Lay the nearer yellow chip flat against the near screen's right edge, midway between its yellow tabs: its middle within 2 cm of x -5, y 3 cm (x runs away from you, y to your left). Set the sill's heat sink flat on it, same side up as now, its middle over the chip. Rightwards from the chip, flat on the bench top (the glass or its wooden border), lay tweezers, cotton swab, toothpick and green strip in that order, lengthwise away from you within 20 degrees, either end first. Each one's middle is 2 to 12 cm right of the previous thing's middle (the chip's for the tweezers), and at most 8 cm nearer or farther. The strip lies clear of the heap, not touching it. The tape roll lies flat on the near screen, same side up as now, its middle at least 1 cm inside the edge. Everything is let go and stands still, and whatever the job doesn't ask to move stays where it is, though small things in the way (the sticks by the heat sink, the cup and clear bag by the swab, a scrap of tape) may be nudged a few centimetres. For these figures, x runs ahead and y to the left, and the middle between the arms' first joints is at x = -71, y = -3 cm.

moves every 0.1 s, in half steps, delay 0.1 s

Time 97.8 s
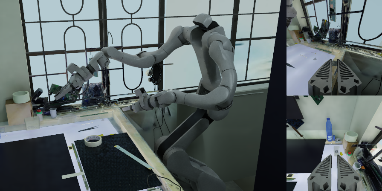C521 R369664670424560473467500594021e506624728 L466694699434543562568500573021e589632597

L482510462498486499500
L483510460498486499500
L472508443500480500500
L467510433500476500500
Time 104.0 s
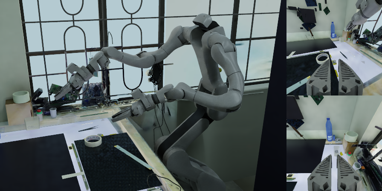C521 R369664670424560473467500594021e506624728 L454684640410544497497500600033e606639602

done
